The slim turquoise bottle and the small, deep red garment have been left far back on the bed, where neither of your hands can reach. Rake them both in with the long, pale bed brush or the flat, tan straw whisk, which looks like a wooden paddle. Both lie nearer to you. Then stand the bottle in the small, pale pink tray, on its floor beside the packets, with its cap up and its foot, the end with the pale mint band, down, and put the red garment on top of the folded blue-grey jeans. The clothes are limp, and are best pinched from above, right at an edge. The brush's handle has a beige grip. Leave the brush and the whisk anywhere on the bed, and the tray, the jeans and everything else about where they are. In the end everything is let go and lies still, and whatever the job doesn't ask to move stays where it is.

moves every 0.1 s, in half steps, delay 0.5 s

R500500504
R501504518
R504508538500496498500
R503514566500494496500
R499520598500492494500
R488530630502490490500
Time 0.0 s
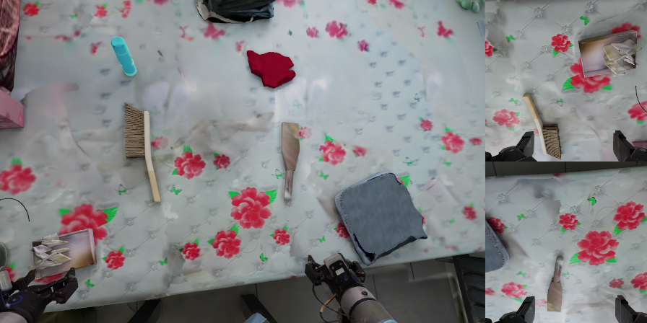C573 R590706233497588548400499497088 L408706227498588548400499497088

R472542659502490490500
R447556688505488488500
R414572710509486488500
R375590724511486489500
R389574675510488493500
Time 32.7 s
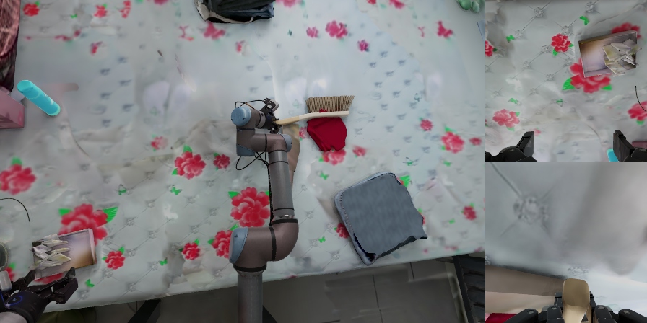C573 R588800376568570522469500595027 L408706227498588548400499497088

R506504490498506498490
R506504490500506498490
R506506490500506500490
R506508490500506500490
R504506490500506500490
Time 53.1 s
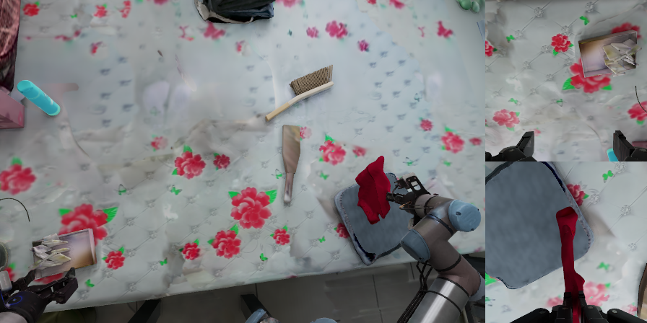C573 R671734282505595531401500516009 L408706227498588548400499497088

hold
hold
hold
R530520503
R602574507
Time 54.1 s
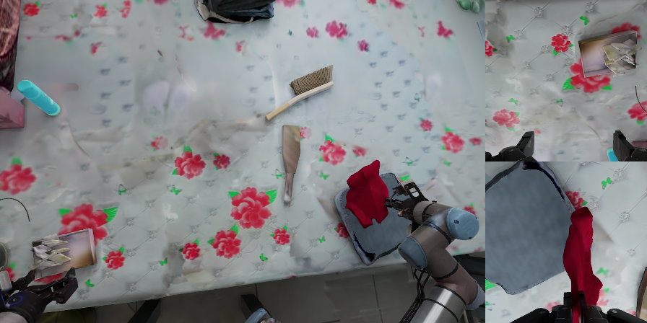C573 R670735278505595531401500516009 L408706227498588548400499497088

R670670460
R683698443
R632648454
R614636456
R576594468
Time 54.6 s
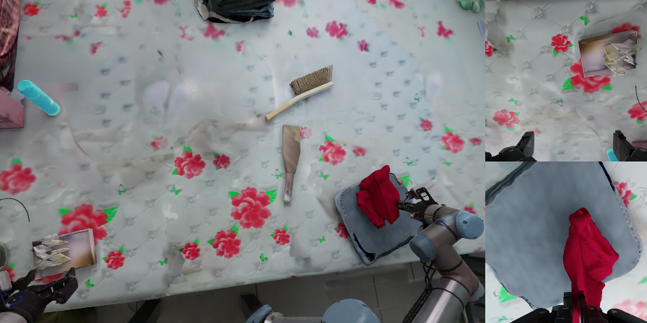C573 R700758277505595531401500516009 L408706227498588548400499497088

R547562478
R527536487
R512520495
R506512496
R502508498
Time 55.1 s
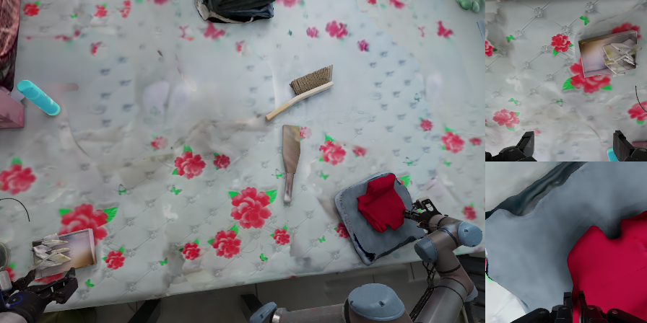C573 R724783270505595531401500516009 L408706227498588548400499497088

R502506500
hold
hold
hold
hold
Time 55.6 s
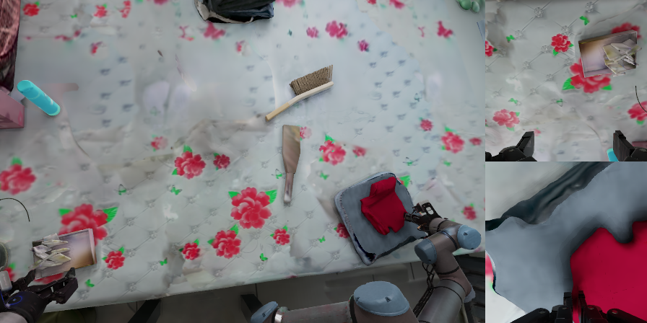C573 R728789268505595531401500516009 L408706227498588548400499497088

R498498500500500500540
R498498500500500500540
R498498500500500500540
R498498500500500500540
R500488500500500500538
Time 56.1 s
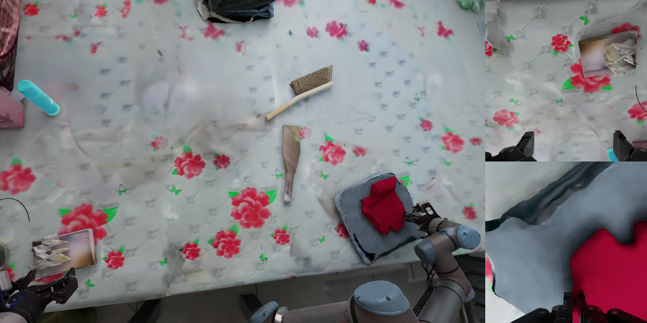C573 R729790268505595531401500516009 L408706227498588548400499497088

R502478500500500500522
R504468498500500500512
R508460498500500500508
R510456498500500500510
R510454498500500500508
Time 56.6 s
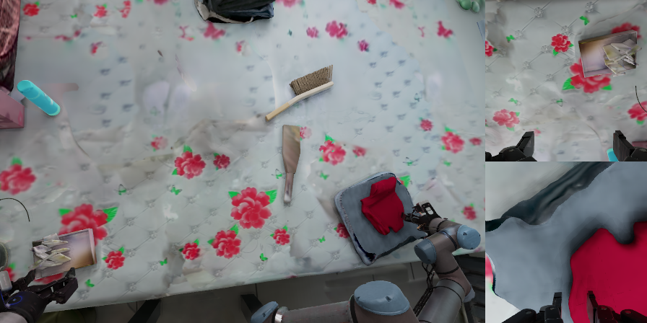C573 R729789268505595531401500516038 L408706227498588548400499497088

R510454498500500500511
R510454498500500500509
R510454498500500500511
R510454498500500500509
R510454496500500498511
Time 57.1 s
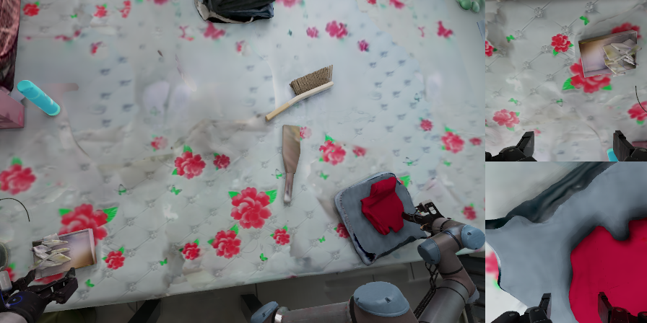C573 R729785268505595531401500516056 L408706227498588548400499497088

R510454496500500498509
R508464498500500498507
R506474498500500500505
R504484498
R504490498
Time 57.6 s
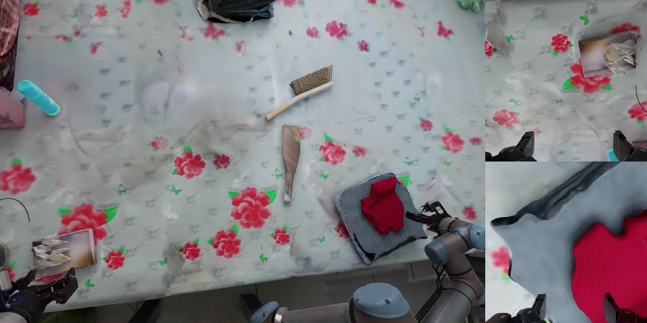C573 R730779268504595530401499516067 L408706227498588548400499497088

R502494498
R502496500
hold
hold
hold
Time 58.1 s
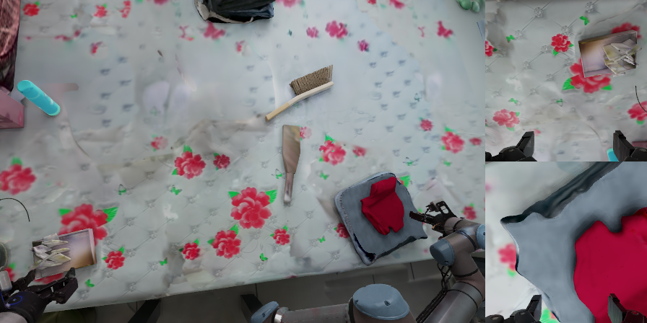C573 R731774268505595530401500516075 L408706227498588548400499497088

hold
hold
hold
L500498506
L501490524
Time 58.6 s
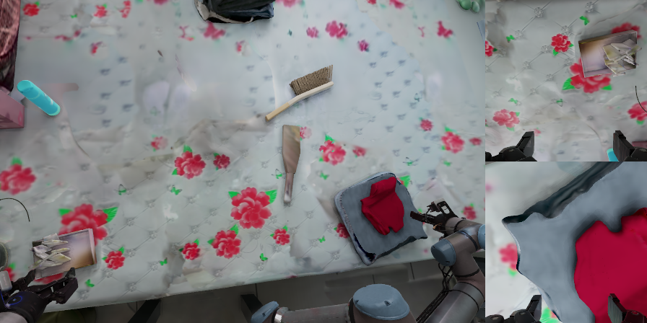C573 R731774268505595530401500516075 L408706227498588548400499497088

L499480552502496500500
L500466588506494500500
L496458628508492498500
L492452668510490498500
L484454705510488498500
L472462741512486499500
L456476772514486501500
L461488718510488500500
L446506736512488501500
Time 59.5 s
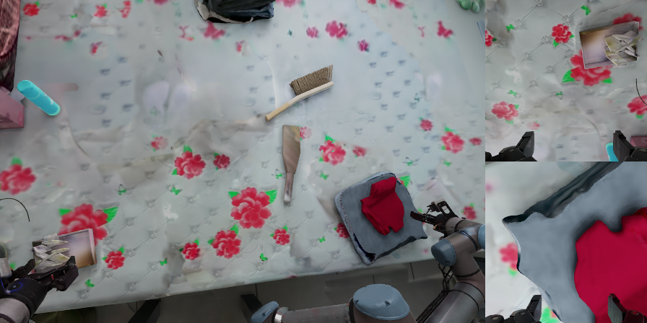C573 R731774268505595530401500516075 L408703236497587549400499495088

L429528753512486501500
L440528703510488500500
L421550730512488501500
L398576747512486503500
L414566700510488502500
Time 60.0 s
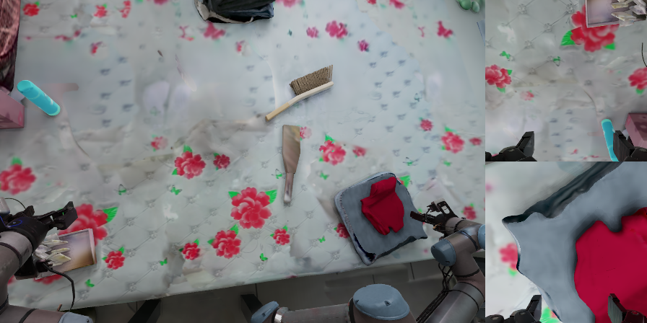C573 R731774268505595530401500516075 L404698270494584554401500488088

L391594717512488503500
L369622724512486503500
L391604677510488502500
L371630684512488503500
L355654679512486503500
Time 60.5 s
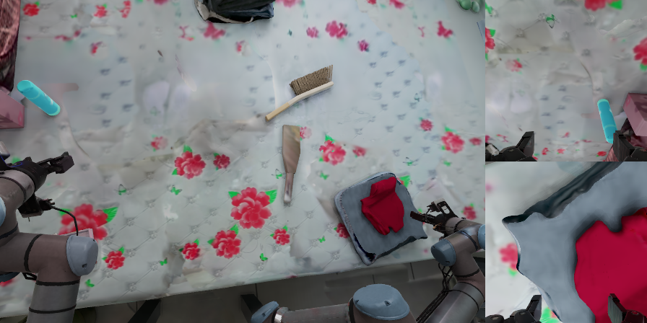C573 R731774268505595530401500516075 L393703305490581558402501481088

L383626638510490502500
L367648638510488502500
L360662627510488504500
L350676621510488504500
L381642590508490504500
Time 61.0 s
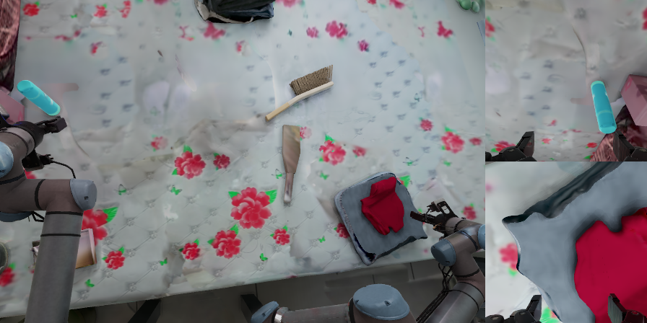C573 R731774268505595530401500516075 L376719335484577562403501475088

L386638576506492504500
L399628561506492502500
L409616550506494502500
L428594536504494502500
L451564522
